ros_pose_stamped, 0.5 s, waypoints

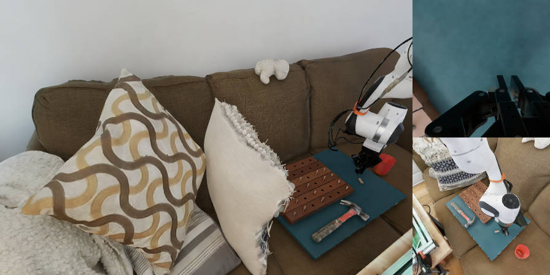R 445 -308 78, -1 2 -100, -43 -90 -1, 13. Camera 1 733 880, 70 -37 -60, -43 -90 5
pose: {position: {x: 0.4447, y: -0.3075, z: 0.0781}, orientation: {x: -0.976, y: 0.218, z: 0.007, w: 0.008}}
gripper: {position: 0.0132}

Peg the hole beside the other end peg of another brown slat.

pose: {position: {x: 0.4462, y: -0.3118, z: 0.0611}, orientation: {x: -0.976, y: 0.216, z: -0.001, w: 0.001}}
gripper: {position: 0.0130}
